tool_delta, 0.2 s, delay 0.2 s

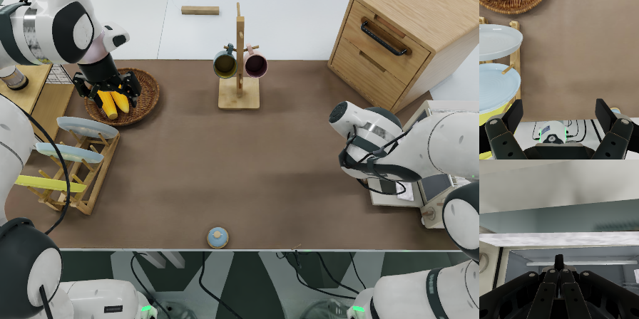R 541 877 469, 78 61 -15, 18 1 98, 0. L -314 646 517, 4 100 -8, 100 -4 -1, 88. Camera 949, 1 88 48, 100 -1 0

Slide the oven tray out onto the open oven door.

R480523532488519490501
